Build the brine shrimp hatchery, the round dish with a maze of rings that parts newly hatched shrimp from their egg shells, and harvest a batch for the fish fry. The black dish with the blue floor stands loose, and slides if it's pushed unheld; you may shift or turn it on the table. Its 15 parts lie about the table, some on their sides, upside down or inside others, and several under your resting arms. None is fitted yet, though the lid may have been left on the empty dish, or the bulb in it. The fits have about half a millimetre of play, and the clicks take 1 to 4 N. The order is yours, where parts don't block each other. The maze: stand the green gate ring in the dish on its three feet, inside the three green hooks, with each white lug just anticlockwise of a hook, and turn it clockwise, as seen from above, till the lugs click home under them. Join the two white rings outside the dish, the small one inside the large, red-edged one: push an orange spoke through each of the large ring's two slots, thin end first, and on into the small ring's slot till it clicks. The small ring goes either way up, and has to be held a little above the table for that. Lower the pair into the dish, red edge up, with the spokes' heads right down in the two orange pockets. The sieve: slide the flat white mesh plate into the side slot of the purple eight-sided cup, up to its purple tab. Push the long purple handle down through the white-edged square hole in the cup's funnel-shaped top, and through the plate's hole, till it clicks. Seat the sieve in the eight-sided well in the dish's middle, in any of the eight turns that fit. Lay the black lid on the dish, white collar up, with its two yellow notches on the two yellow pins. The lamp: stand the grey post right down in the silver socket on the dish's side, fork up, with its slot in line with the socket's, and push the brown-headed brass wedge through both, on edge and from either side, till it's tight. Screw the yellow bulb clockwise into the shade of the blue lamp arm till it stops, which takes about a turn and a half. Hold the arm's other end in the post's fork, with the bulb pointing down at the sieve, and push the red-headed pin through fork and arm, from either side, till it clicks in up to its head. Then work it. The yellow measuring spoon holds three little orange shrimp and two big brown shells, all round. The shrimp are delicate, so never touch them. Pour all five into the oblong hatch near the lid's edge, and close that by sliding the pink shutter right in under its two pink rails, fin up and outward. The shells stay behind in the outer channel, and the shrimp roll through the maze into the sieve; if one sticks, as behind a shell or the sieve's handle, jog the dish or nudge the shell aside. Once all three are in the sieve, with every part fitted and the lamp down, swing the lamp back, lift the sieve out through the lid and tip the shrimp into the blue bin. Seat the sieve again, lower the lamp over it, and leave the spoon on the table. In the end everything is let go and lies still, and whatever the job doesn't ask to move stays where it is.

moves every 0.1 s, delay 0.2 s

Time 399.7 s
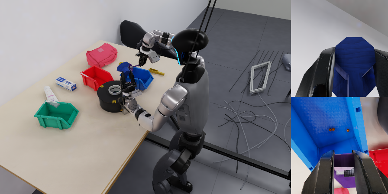C540 R491684540476597501433485427015e543646536 L476649477491402516585501553032e506698442

R471490477477525507490e493496496
R472491478477525506490
R473491477476524505490
R473489478476524504490
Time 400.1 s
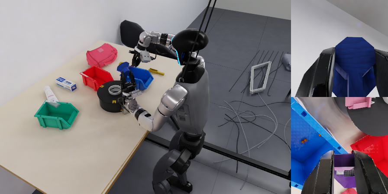C540 R481681533465593486418462458016e541646535 L476649477491402516585501553032e506698442

R474488478476524503490
R475487478476525503490
R477486478476525502490
R478485478476525501490
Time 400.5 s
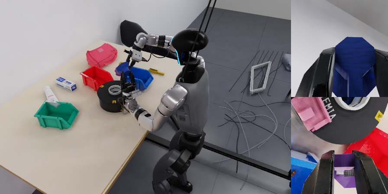C540 R472678526455585473412453496016e538646534 L476649477491402516585501553032e506698442

R479484478475524501490
R480483478476524500490
R481482477476524499490
R483483477476524498490
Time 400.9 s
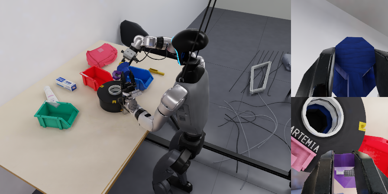C540 R465676518446576464417458536016e535647532 L476649477491402516585501553032e506698442

R485485477476524496490
R487487476476524495490
R490492477478521494490
R492497482480518494490
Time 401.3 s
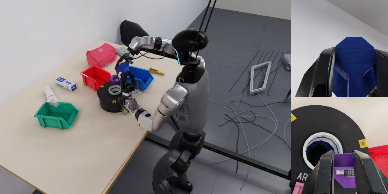C540 R460673511439569461429474565016e531647530 L476649477491402516585501553032e506698442

R495502488486512496490
R496503493490508498490
R496499497495504500490
R497497497
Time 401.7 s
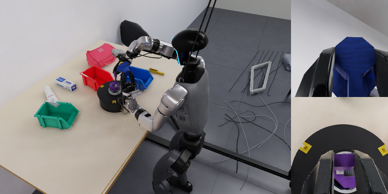C540 R457673504435564459445498584016e527650527 L476649477491402516585501553032e506698442

R498496498
R498495498
R498496498
R498496498
